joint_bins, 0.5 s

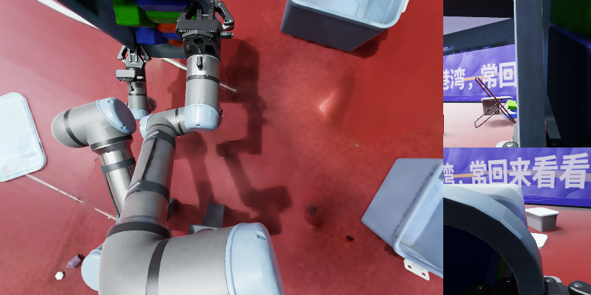R joints -71 -121 -109 44 76 1, 765 -99 706, 99 8 -11, 8 -100 0, 15. L joints -68 -175 -78 86 73 -4, 788 240 396, 97 7 23, 8 -100 0, 18. Camera 428 -198 1190, -4 5 -100, 11 -99 -6

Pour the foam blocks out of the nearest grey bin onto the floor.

121 117 129 167 150 124 0 123 121 150 141 151 130 0
